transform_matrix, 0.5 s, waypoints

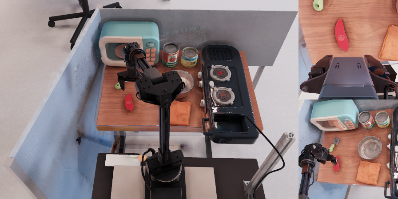R 280 104 119, -9 2 -100, -7 -100 -1, 56. Camera -366 38 889, 61 1 -79, 1 -100 0
matrix: 0.994 -0.069 -0.087 0.280 -0.067 -0.998 0.017 0.104 -0.088 -0.011 -0.996 0.119; gripper: 0.056

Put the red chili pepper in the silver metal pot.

matrix: 0.986 0.165 -0.018 0.278 0.165 -0.986 0.003 0.115 -0.017 -0.006 -1.000 0.065; gripper: 0.048
